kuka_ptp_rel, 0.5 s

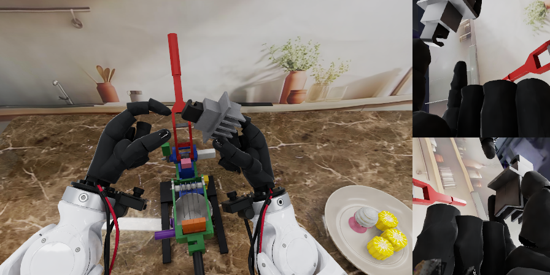R joints -86 -75 60 -91 19 -38 -7, 440 -25 341, -6 54 84, -99 -11 0, 35, tips 0 -124 202, 12 -168 193, -25 -133 94, -8 -135 88, 8 -125 80. L joints 92 -60 -62 -112 -3 -12 23, 433 54 365, 8 -83 55, 100 10 0, 35, tips -13 126 201, -2 167 193, -23 131 94, -13 128 84, 4 124 76. Camera 160 -10 625, 69 0 -73, 0 -100 0

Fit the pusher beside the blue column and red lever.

R: PTP_REL {A1 -0.23, A2 1.37, A3 0.63, A4 -1.78, A5 -5.17, A6 2.74, A7 -1.99}
R: GRIP(0.0)
L: PTP_REL {A1 -1.99, A2 -0.51, A3 -1.24, A4 6.65, A5 -7.17, A6 -7.14, A7 -3.69}
L: GRIP(37.8)
